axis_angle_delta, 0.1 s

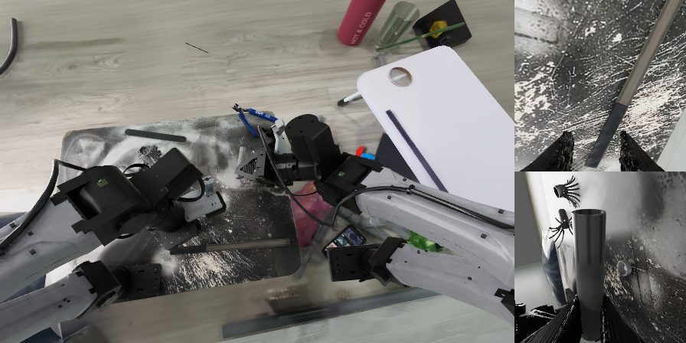R 226 2 111, 14 83 -54, -10 -53 -84, 14. L 111 115 88, -17 -23 -96, -88 -41 26, 31. Camera 85 -6 609, 27 -5 -96, -7 -100 4

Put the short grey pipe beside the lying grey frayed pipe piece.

right gripper: 0.0
left position: 4.5 -3.0 3.5; rotation: -0.53 0.54 0.65 23.2; gripper: 3.7
